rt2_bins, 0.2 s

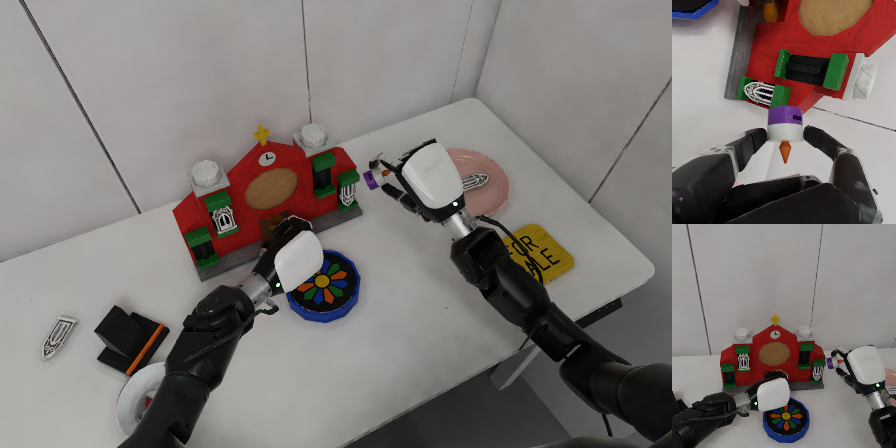R 563 -192 167, 79 21 -58, 53 24 81, 34, tips -9 122 177, -7 178 178, -9 118 108, -35 125 113, -59 129 105. L 589 -10 50, 86 -10 -49, -12 -99 -1, 61, tips 10 108 183, 10 192 180, 12 122 112, 39 125 116, 64 129 106. Camera 92 140 789, 53 -28 -80, -46 -89 0

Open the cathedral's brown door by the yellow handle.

0 128 128 128 128 128 128 223 128 128 128 128 128 128 128 128 128 128 128 128 128 128 128 127 122 131 127 128 148 88 128 128 128 128 128 128 128 128 128 128 128 128 128 128 128
